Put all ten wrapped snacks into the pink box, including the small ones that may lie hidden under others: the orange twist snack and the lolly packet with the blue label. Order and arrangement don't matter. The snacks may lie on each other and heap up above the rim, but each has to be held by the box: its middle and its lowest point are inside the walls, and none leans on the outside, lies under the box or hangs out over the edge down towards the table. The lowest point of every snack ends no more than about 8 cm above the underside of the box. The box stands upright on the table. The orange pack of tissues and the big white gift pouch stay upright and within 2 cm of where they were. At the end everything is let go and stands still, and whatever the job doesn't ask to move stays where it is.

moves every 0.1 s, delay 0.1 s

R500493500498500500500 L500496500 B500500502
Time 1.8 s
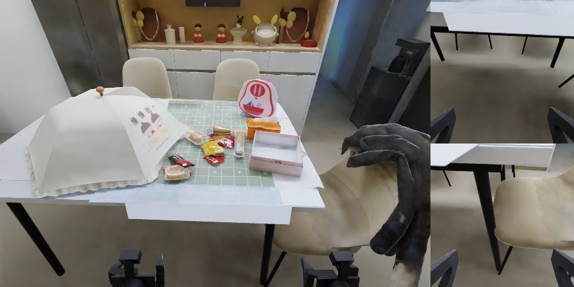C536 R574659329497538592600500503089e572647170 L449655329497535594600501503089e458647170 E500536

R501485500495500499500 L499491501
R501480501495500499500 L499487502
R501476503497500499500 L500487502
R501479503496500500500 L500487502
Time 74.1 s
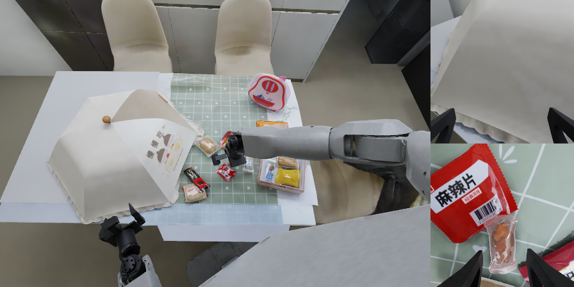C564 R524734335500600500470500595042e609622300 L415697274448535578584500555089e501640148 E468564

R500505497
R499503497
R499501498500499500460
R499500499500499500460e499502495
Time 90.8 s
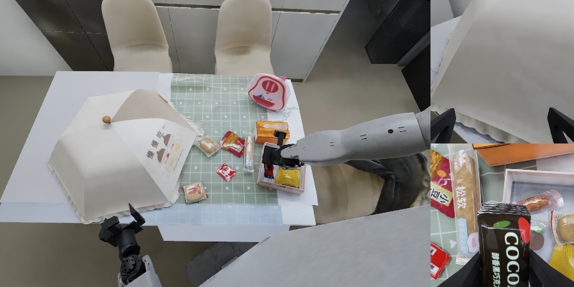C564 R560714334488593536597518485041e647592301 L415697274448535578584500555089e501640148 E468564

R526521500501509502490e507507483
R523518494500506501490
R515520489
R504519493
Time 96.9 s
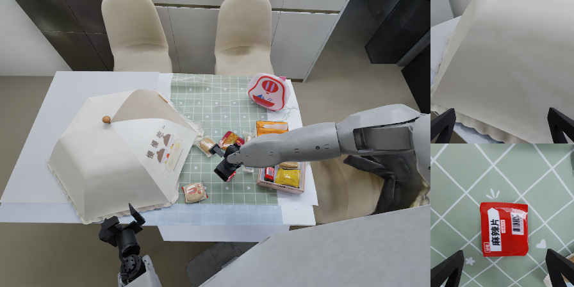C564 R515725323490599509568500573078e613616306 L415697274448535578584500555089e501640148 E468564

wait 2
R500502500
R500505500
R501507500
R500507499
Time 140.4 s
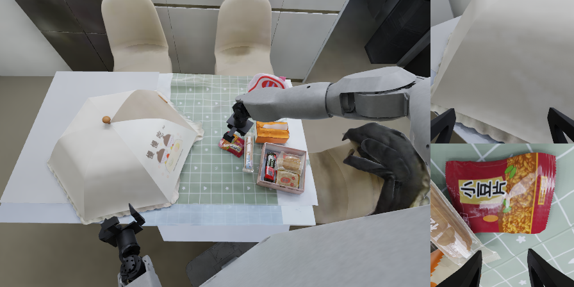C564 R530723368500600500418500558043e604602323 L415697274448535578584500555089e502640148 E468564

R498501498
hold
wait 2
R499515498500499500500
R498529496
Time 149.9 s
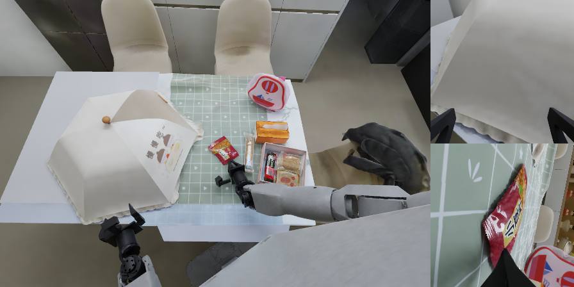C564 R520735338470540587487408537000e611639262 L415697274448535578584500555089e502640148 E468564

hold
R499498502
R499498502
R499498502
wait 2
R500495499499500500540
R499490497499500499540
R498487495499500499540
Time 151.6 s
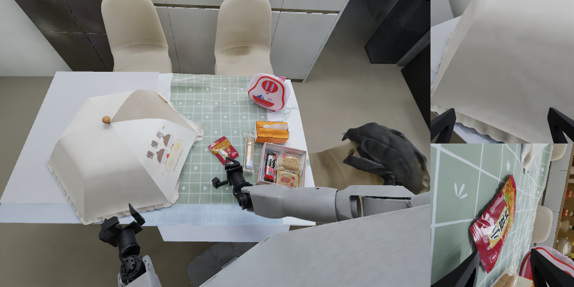C564 R517729335470541586487409539049e613638262 L415697274448535578584500555089e502640148 E468564

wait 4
R502502500
R503504500
R503505499
R504506498
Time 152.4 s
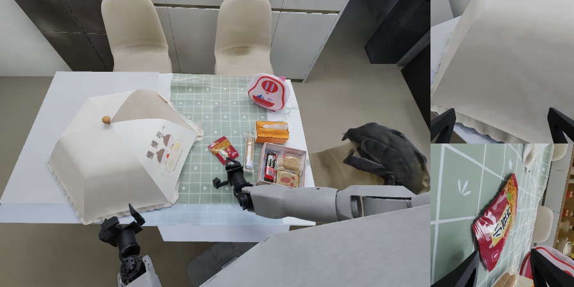C564 R518730335470541586486409539049e614638262 L415697274448535578584500555089e502640148 E468564

R503503499
R501501500
R499500501
R498501501
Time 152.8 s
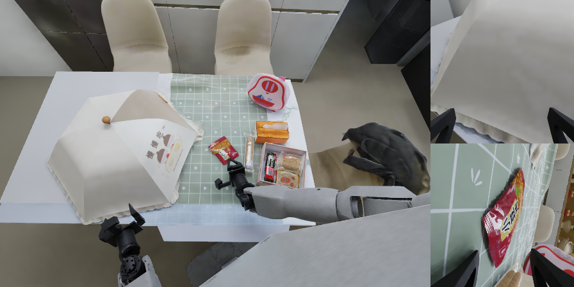C564 R520732334471542586485409539049e614638261 L415697274448535578584500555089e502640148 E468564

R498501501
R498501501e497501493
R498501501e497501493
R499502498
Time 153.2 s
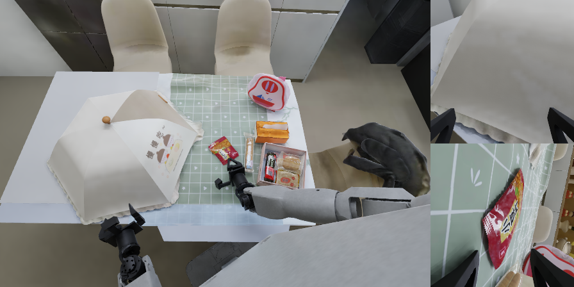C564 R520732335470540587486408538049e613639261 L415697274448535578584500555089e502640148 E468564

R499503497
R499503498
R499504498
R500500500500500500500
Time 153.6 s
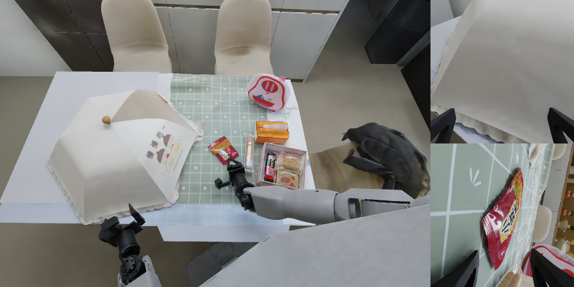C564 R520732335470539587486408537049e612639260 L415697274448535578584500555089e502640148 E468564

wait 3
R499502502
R498504505
R498504507
R499506506
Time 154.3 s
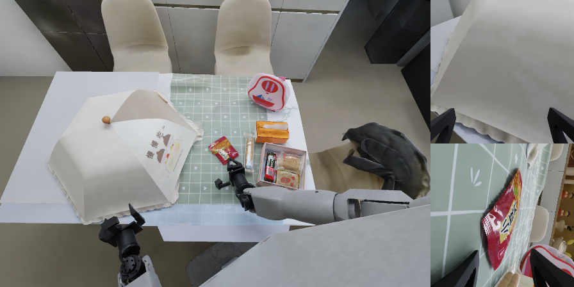C564 R520732335470537588486407534048e612640259 L415697274448535578584500555089e502640148 E468564

R499506506497501500500
R499506505497501500500
R499505505496501500500
R499504506495501500500
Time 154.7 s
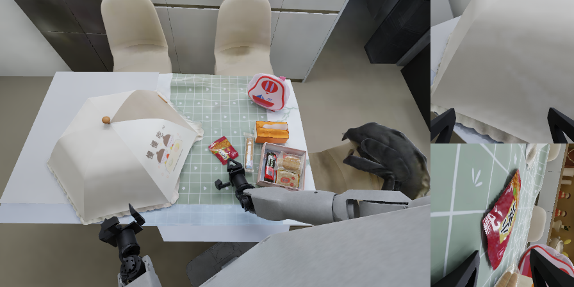C564 R520732335469536588485407533048e611640259 L415697274448535578584500555089e502640148 E468564

R499503506495501500500
R499503506496501500500
R499502507497501500500e497500498
R499501506497501500500e497500497
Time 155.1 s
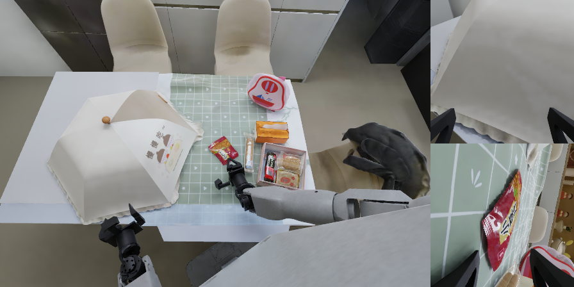C564 R519732336469537587485407534048e612640259 L415697274448535578584500555089e502640148 E468564

R500500504
R501500502
R498498506
R498499505
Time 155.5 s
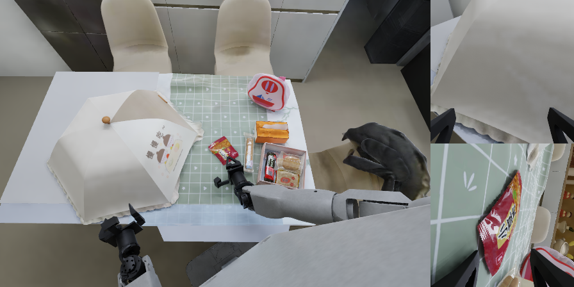C564 R519732337470539587485408536048e611640259 L415697274448535578584500555089e502640148 E468564

R500501503
R500501504
R500500500500500500500
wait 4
R501500502
R501500502
hold
R501500502
R501500502
R501500502
hold
R500500504
R499500506
R498500508
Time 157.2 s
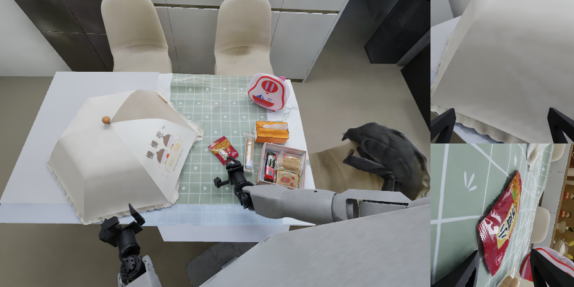C564 R519732337469538587485408535048e611640259 L415697274448535578584500555089e502640148 E468564

R498500509
R497500510
R498500511
R498500511
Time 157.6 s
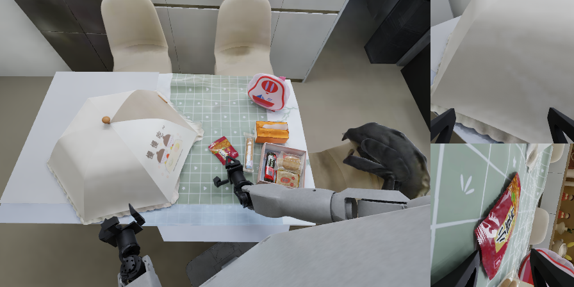C564 R518732338469538587485408535048e610640260 L415697274448535578584500555089e502640148 E468564

R498500511
R500500509
R500500507
R501500506
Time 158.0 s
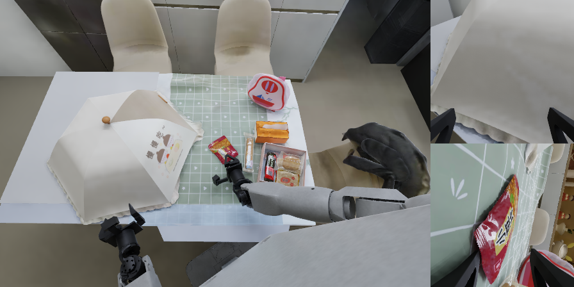C564 R517732340469538587485408535048e609640261 L415697274448535578584500555089e502640148 E468564

R501500505
R501500506
R501500506
R501500505
R501500506
R501500508
R500500509
R499500511
R499500511
R500500512499501500460
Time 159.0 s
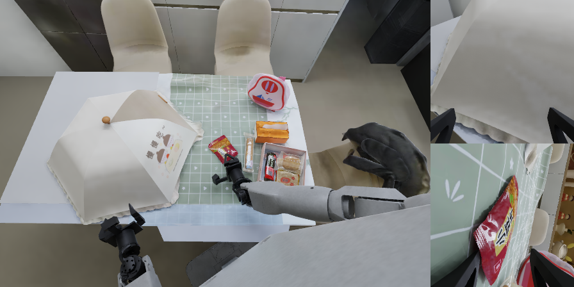C564 R516732341469538587485408535048e609640261 L415697274448535578584500555089e502640148 E468564

R500500500500500500500 B500500500
R500500500500500500515
R499498502500500500535
R499496504501500500527
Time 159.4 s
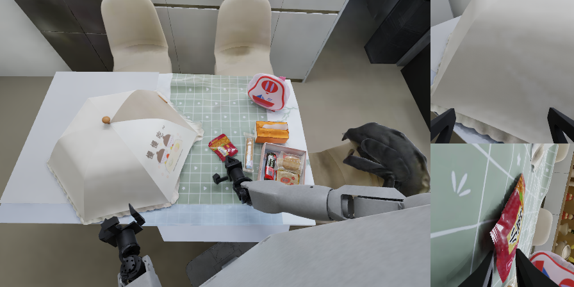C564 R517734342469540586484408536030e608640262 L415697274448535578584500555089e502640148 E468564

R499499501500500501508
hold
hold
hold
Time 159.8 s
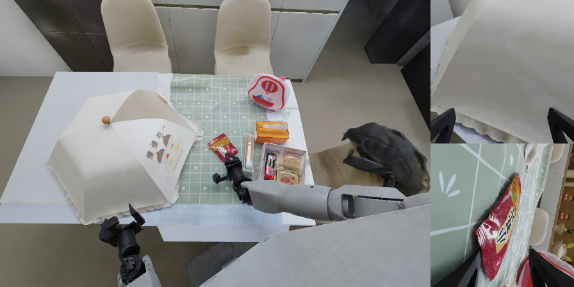C564 R517733342469538587484408535046e609640262 L415697274448535578584500555089e502640148 E468564

hold
R499501500498500500460
R499501500498500500460
R498497502501501500468
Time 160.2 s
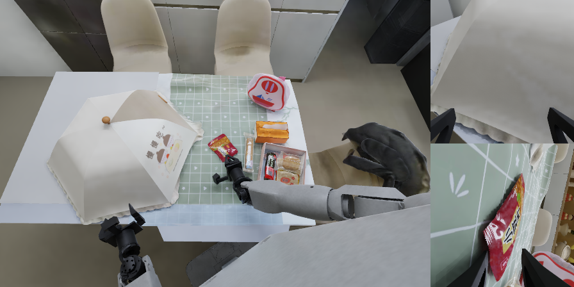C564 R517734341469541586484409537022e608640262 L415697274448535578584500555089e502640148 E468564

R498497502501500500489
R498497501
R499497502
hold
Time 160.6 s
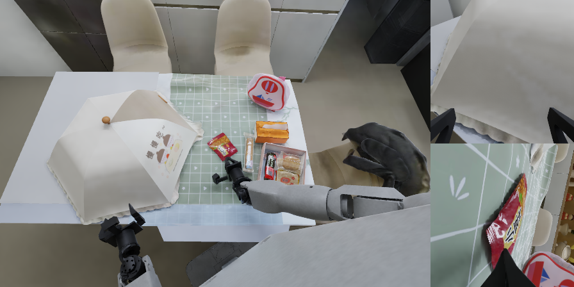C564 R517734342469540586484408537000e608640262 L415697274448535578584500555089e502640148 E468564

hold
R500499502
R499500503
R499500503
R500500500
R500500500
hold
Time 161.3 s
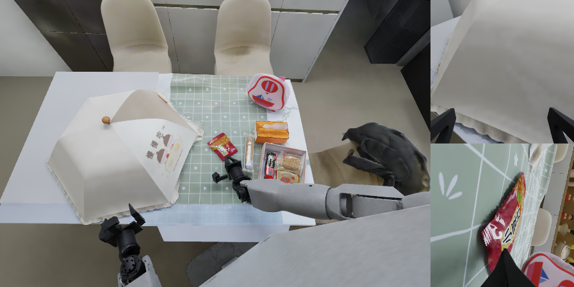C564 R517734343469540586484408537000e608640263 L415697274448535578584500555089e501640148 E468564

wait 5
R500495499500500500540 L503491507494504497460
R500492499500500500540 L506483515489508494460
R503492497500500500540 L505472521489510494460
R504492496500500500520 L503470523489509494460
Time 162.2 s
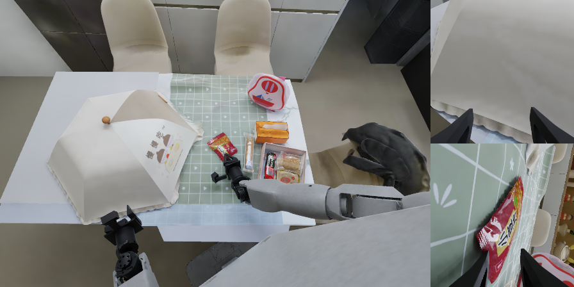C564 R515732343468539586485408536036e608640262 L417696277456547577587500549046e499641148 E468564

R508495496500500499507 L503473521488509494461
R510497493 L505474521488510494477
R509498492 L505474521488510494500
R509498492 L504474522488509494500
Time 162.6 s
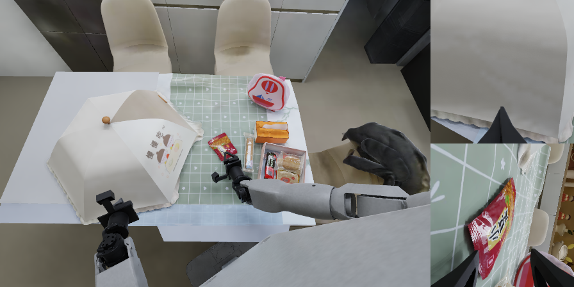C564 R516730342468539586485408536049e610639262 L420687284472565571593499537000e488643151 E468564

R506498495 L506474523489509494500
R505499497e502500492 L508475523489509494500
R503500499e500500492 L509477522488509494500
R502501497 L509480520484511494500e330445507
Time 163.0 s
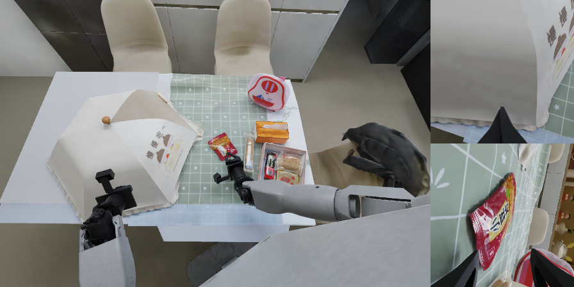C564 R519729342469539587484408536049e612639261 L425679294487576564596494527000e472644158 E468564

R500501495 L512482518479514492500e315428524
R500501496 L516482519474516490500e309412544
R502500499 L516483518470517489500e309398563
L514487513465518489500e313384579
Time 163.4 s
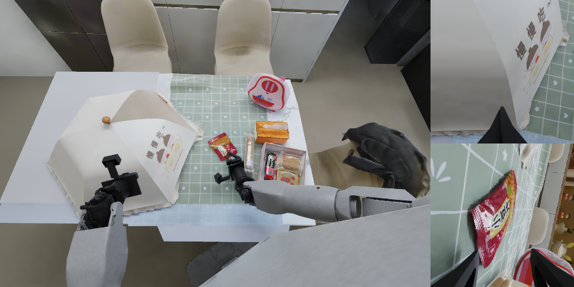C564 R519729341469539587484408536049e613639260 L432674303498577563598488518000e449639161 E468564

L515492509460519488500e319370595
L516494506456520488500e325355610
L517502507459518491500e344364610
Re498501494 L517509508462515494500e362372609
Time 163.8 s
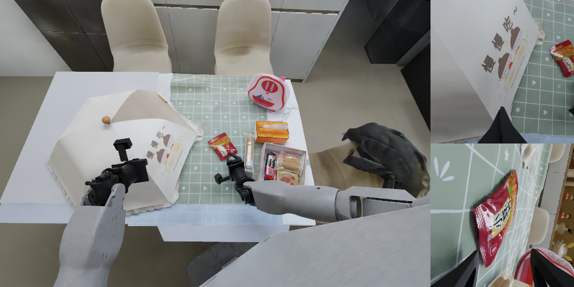C564 R519730341469539587484408536049e613639260 L442670312510580560598483507000e432633171 E468564

Re498501493 L517516510466513497500e378380607
R499499497 L507517505468510499500e387382599
R498500497 L508522508472508502500e402390598
L510526513476506504500e416399597
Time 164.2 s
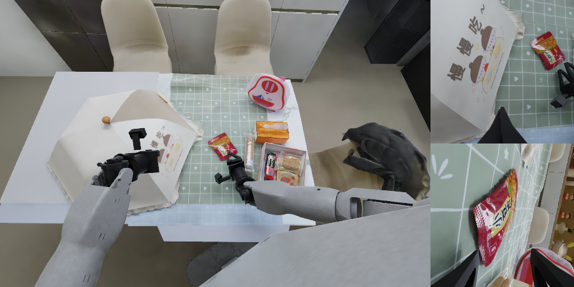C564 R519730341469539587484408536049e613639259 L453669317520583553598478498000e420626182 E468564

R500498502 L512529518480505506500e430409597
R501498502 L505528515482503506500e437413589
R500498501 L508529521486502508500e451424587
L511531527489501509500e464434585
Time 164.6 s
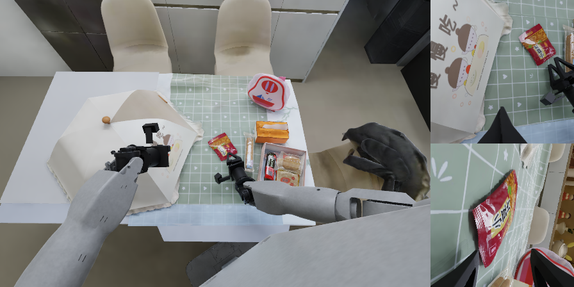C564 R519729341469539587484408536049e612640259 L461672320524585546597477493000e412618193 E468564

L515531533493501509500e477446583
L510526530495500509500e482451573
Re498501494 L518523535499501508500e493463569
Re498501493 L524519540502502508500e504475564
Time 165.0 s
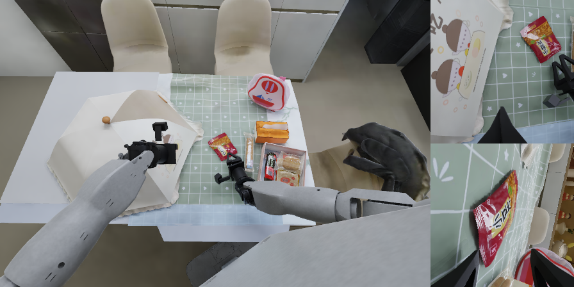C564 R519729341469539587484408536049e612640258 L465679324522589541598480493000e408610206 E468564

R500500497 L528516543505502507500e514487557
R499500497 L522505534505501505500e514493539
L525500526505502502500
R501498502 L527503523505502501500
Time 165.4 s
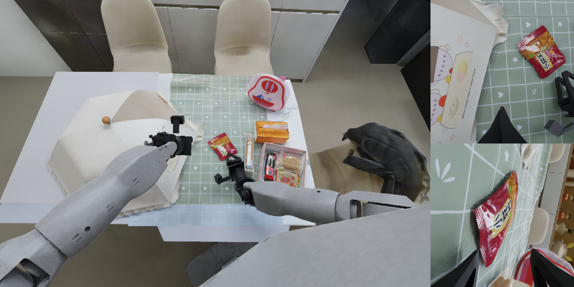C564 R519730340469539586484408536049e612640257 L475684336517588544599486490000e411606223 E468564

R500498501 L524509524505501502500
L519506515503501501500
L524507514503502500500
L527510518504503500500e525514511
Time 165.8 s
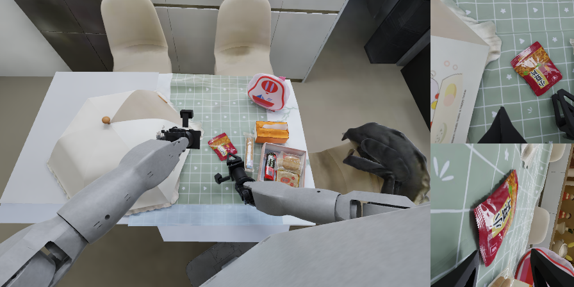C564 R519730341469539587484408536049e612640257 L481687344515586549599489488000e418609230 E468564

L527515521505502502500e531517513
L524512509
Re498500494 L524513510502502499500
Re498501493 L522517516504502500500
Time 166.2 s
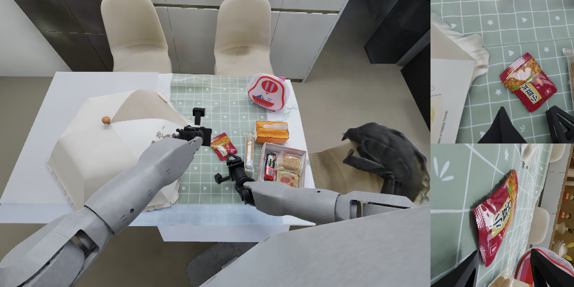C564 R519730341469539587484408536049e612640257 L492692350516583553598491484000e427614234 E468564

L519522520505501502500
L515513512503501501500e523511505
L518517508503502500500e525513502
R501498502 L519528506503502500500
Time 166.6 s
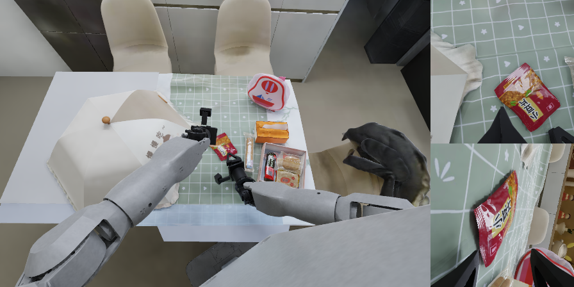C564 R519730340469539587484408536049e612640255 L496699357515580558598494483000e435617238 E468564

L513536509504502502500
L512521505
L510520505502501501500e524510500
L510526507504502501500e530513500
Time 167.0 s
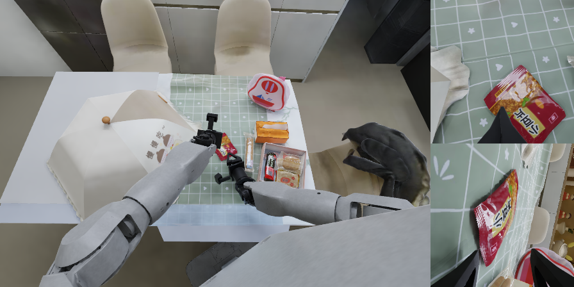C564 R519730341469539587484408536049e612640255 L501710359516578561598497479000e445621240 E468564

L505535505504501501500
L510527498
Re498500494 L509519500501501500500
Re498501494 L506516503
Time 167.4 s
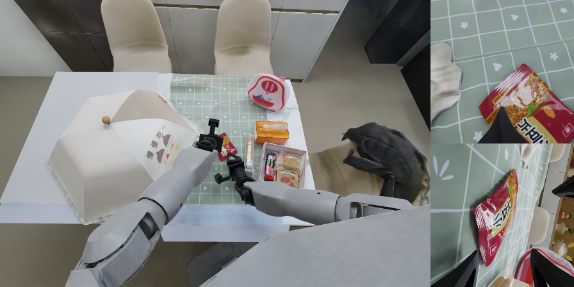C564 R519730341469539587484408536049e612640255 L502722360516576564597499478000e455625241 E468564

R499500498 L503514505e523505501
R499500498 L503512502e520505499
L505512498500500500500
R501498502 L506512496
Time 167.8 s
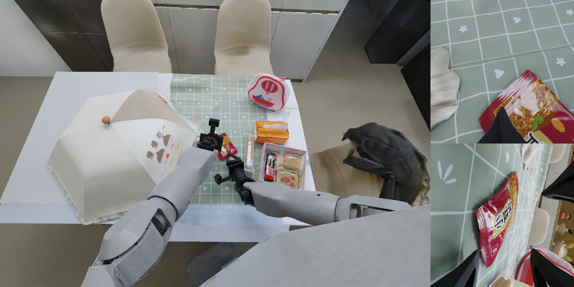C564 R519730340469540586484408536049e611641254 L502725364515574566598500478000e462626242 E468564

R501498501 L505508499
L504506501
L503505501501500500500
L503506501
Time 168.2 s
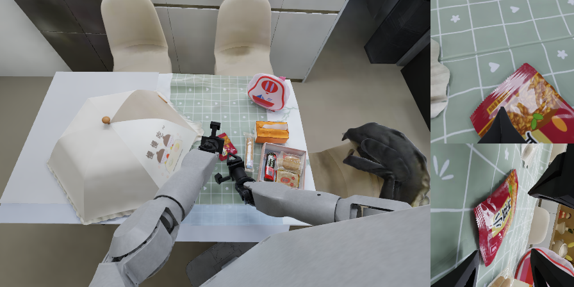C564 R519730341469540587484408536049e611641253 L503729363515574565598500478000e466627243 E468564

L503505499
L503502499
Re498500496 L502499499
Re498500496 L502499500
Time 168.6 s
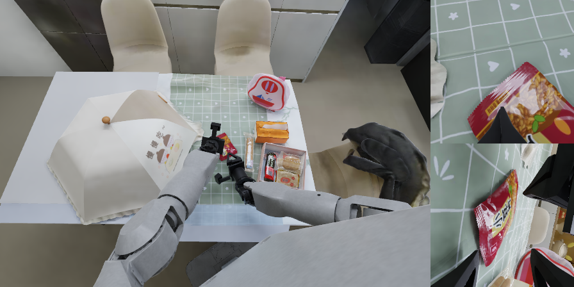C564 R519730341469539587484408536049e611641253 L503731363515574566598500478000e468627243 E468564

hold
hold
L501499499
L502499499
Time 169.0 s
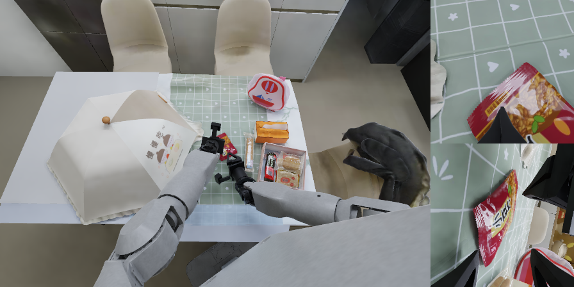C564 R519730341469539587484408536049e611641252 L503731363515574566598500478000e469627244 E468564

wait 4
L499501501
L498504501
L498504501
L500505501
L500505501
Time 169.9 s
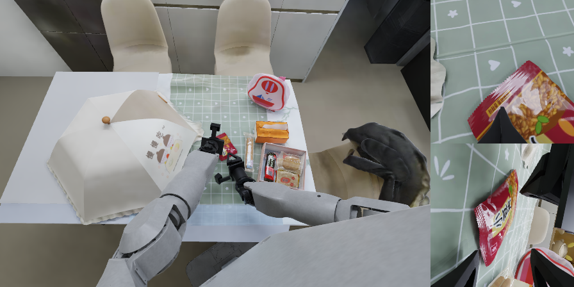C564 R519730341469539587484408536049e611641252 L502733363515574566598500478000e471627244 E468564

L501503501
L502502501
L501503501
L501503500
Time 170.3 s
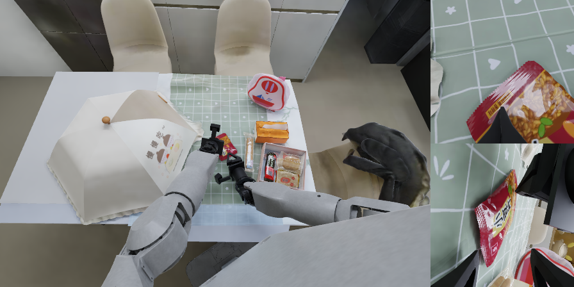C564 R519730341469539587484408536049e611641252 L502735364515574566598500478000e474626245 E468564

L501503499
L501503498
L500504497
L500500500500500500500
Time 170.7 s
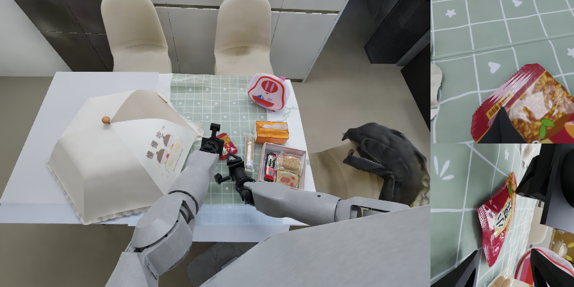C564 R519730341469539587484408536049e611641252 L503735365515573567598500478000e477626246 E468564

L500500500
hold
hold
L499501498
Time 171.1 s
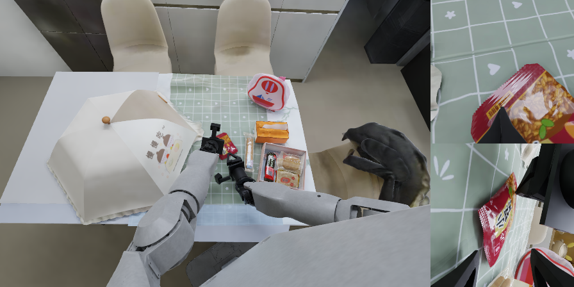C564 R519730341469539587484408536049e611641252 L503735365515572567598500478000e477626247 E468564

L499501498
R499502501
R499505502
R498503502
R499502504
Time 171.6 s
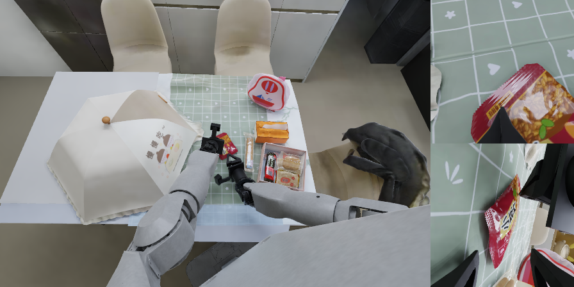C564 R519732340469540586484409537049e610641252 L503735365515572567598500478000e477626247 E468564

R498501506
R496500509
R496499510
R497498511
